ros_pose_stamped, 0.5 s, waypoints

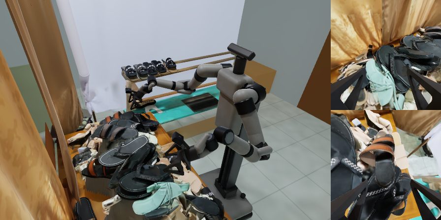R 557 -454 229, 65 -12 -75, -11 -99 6, 89. L 582 300 413, 82 -35 -45, -43 -90 -9, 89. Base. Camera 802 825 1056, -31 -76 -56, -93 38 0
right_pose: {position: {x: 0.5571, y: -0.4541, z: 0.2290}, orientation: {x: 0.934, y: -0.040, z: 0.351, w: 0.049}}
right_gripper: {position: 0.0887}
left_pose: {position: {x: 0.5824, y: 0.3003, z: 0.4126}, orientation: {x: 0.824, y: -0.212, z: 0.520, w: 0.079}}
left_gripper: {position: 0.0892}
base: {forward: 0.0000, left: 0.0000, turn_left: 0.000}

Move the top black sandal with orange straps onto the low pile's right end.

finished: true
